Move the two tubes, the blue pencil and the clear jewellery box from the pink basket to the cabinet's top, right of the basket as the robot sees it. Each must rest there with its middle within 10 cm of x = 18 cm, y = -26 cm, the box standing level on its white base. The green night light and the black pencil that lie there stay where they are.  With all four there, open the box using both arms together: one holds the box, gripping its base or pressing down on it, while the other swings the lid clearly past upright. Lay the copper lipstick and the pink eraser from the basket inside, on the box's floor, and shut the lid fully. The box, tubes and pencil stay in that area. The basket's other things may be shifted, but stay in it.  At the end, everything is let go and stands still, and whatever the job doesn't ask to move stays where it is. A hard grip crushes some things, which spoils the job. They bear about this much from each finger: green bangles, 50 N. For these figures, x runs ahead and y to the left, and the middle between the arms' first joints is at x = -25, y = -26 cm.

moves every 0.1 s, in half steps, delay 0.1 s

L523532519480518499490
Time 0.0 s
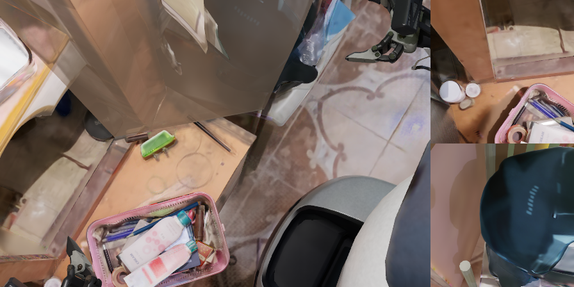C581 R553734340406528522522497598121e658694265 L437697236434556550560499580121e506710149

L546564540460538500490
L556580548453548499484e448448479
L556580548453548499489e442444489
L551580543456550501484
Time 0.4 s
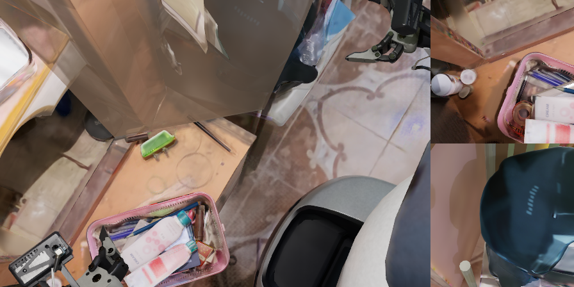C581 R553734340406528522522497598121e658694265 L446709244448569550579517559106e499704147

L555580546459554498489
L556578538461554498484e459470522
L557576532463556497490e457464521
L545564516462556500486
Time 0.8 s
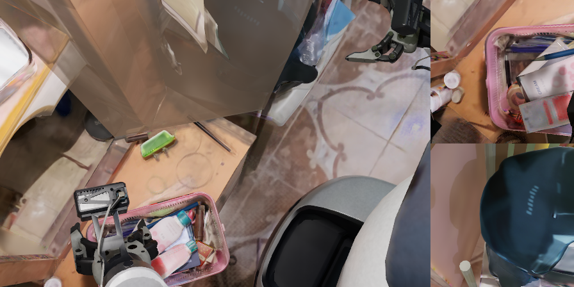C581 R553734340406528522522497598121e658694265 L458725252467584544594528517087e491698151

L540554508460554502491
L537548507464556499487e459468538
L541550504465558497492e457458539
L534548495465558497488
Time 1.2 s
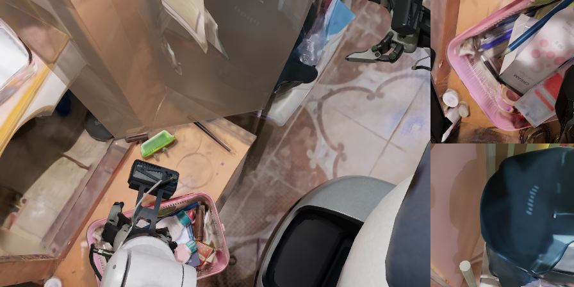C581 R553734340406528522522497598121e658694265 L467736254482593532593527475073e484694157

L540550496467560495492
L540550498470560490487e469466547
L538550496472560488491e471466551
L518528497483532494494
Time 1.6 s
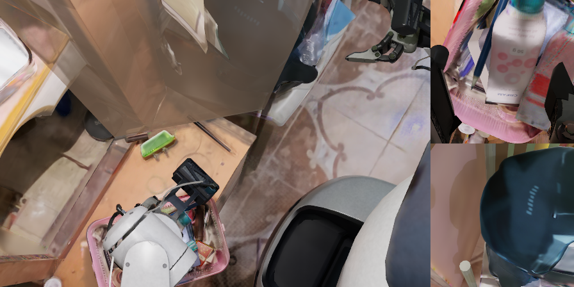C581 R553734340406528522522497598121e658694265 L476747252499599512569510428057e478687166

L504508499494508499500
hold
hold
hold
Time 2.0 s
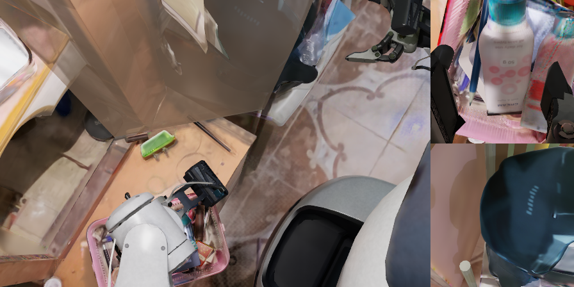C581 R553734340406528522522497598121e658694265 L478749252501600507563505422054e476685170

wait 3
L500534500502500500495
L498566500502500500495
L503564493e504510501
L506542497e495490505
L495518497498500500480
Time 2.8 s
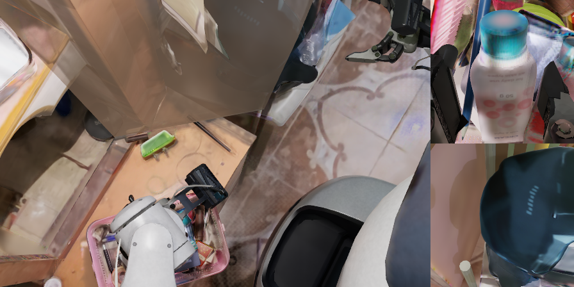C581 R553734340406528522522497598121e658694265 L478759252502600508562505422049e478688169

L495506497498500500480
L498500500500500500486
L500500500500500500486
L500500500500500500486
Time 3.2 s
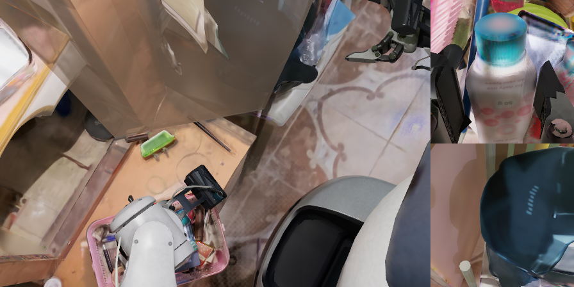C581 R553734340406528522522497598121e658694265 L478761252502600508562505422044e477687170

L498482502500510500490
L499466504500520500490
L494444513502524502490
L494434515502526502490e472430514
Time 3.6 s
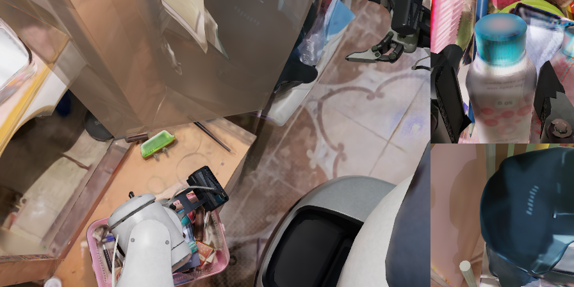C581 R553734340406528522522497598121e658694265 L478756252503600507555504416044e476684170

L494456511500516502490e477442511
L490482501499506504490
hold
hold
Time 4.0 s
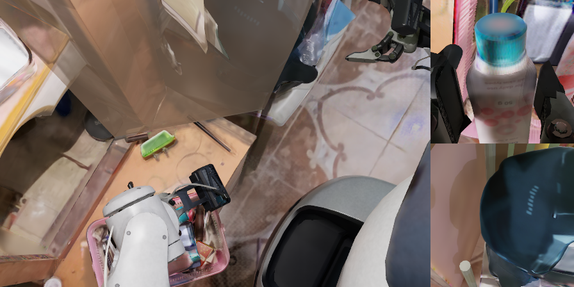C581 R553734340406528522522497598121e658694265 L477749254503600507547505412044e472676172

hold
L495500547495510497490
L490498593491520495490
L471504601488522500490
L462520587484520502490e552362697
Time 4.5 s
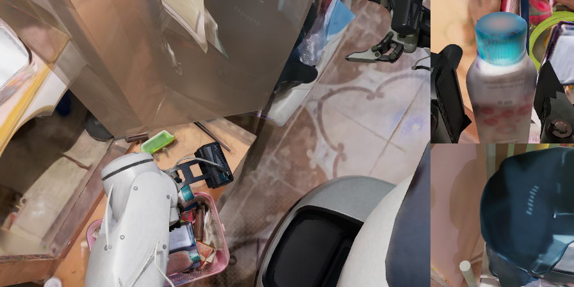C581 R553734340406528522522497598121e658694265 L479750266510599504539500408044e471663189

L464552542484506504490e551442638
L467572511487494506490e536508581
L474580490490486501490
L482578491493482497490
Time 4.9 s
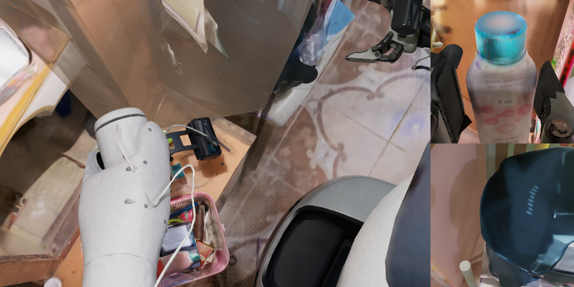C581 R553734340406528522522497598121e658694265 L474758274509599496535493407044e477651213

L489558494496488499490
L499542496e513516522
L502522502500500500514e514496524
L494506503500500502505
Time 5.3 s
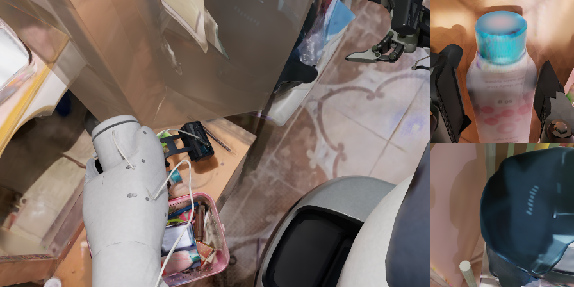C581 R553734340406528522522497598121e658694265 L472771273511599493543489410045e480659217

L493498505
hold
hold
hold
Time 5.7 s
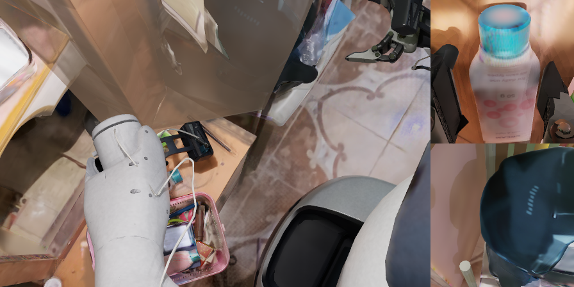C581 R553734340406528522522497598121e658694265 L472771273510599493543489410049e480658218

hold
L496474503506500501500
L495448505510500502500
L491456518513506508475
L494480529514514514475
L502494530510516515460e513476518
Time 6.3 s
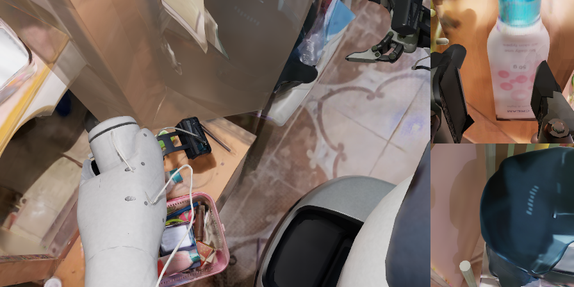C581 R553734340406528522522497598121e658694265 L470765276505600501541499409033e479652216

L500496530510516515473e515476522
L498524516505510509486
L500552500
L504542485
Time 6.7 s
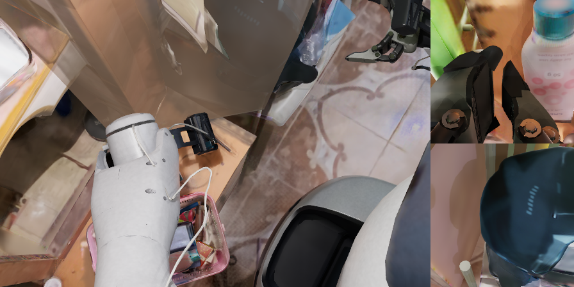C581 R553734340406528522522497598121e658694265 L469767281498600507533508406000e481650218

L507516479
L504502475
L504500473
L504500473e497482492
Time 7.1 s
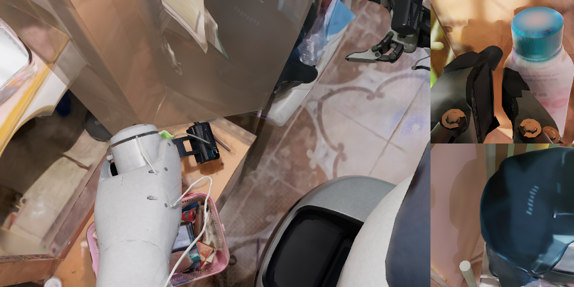C581 R553734340406528522522497598121e658694265 L470770278498600507533507406000e480652218

L504500473e497482492
L503500479
L502502490
L501502494
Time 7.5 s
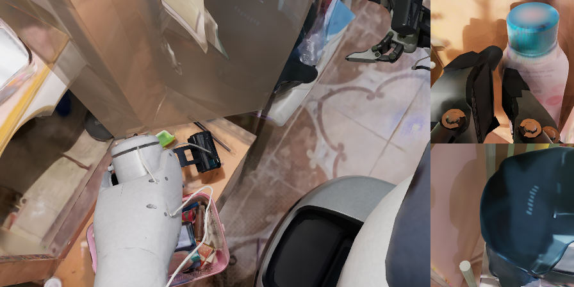C581 R553734340406528522522497598121e658694265 L471770274498600507533507406000e479649216

L501502496
L501502496
L501502496
L501502496
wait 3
L499502508
L499502518
L502508516
L506514511
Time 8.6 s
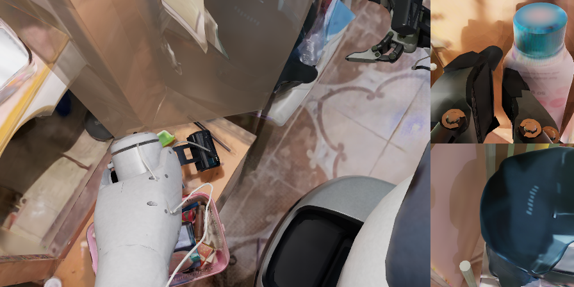C581 R553734340406528522522497598121e658694265 L470771275498600506533507406000e480650217

L506510499
L506504489
L504500483
L500498486
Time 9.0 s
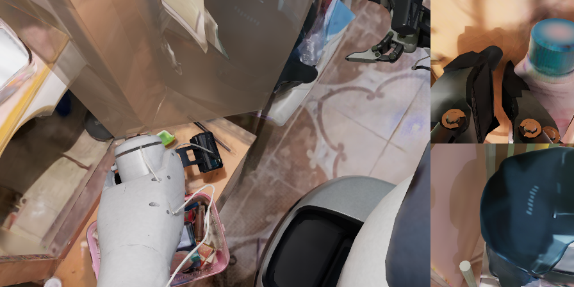C581 R553734340406528522522497598121e658694265 L472773274499600507533507406000e480651217

L500498490
L499500494
hold
hold
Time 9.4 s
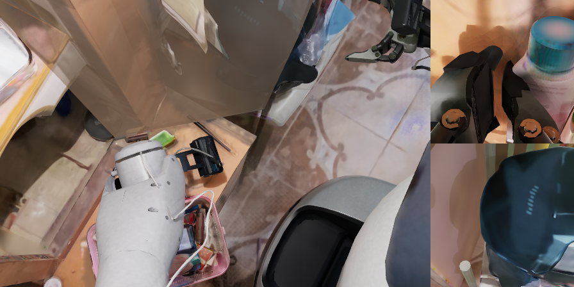C581 R553734340406528522522497598121e658694265 L472772273498600507533507406000e479650216

hold
L500468498
L501438496
L498404500495494505500
L496390501489488510500
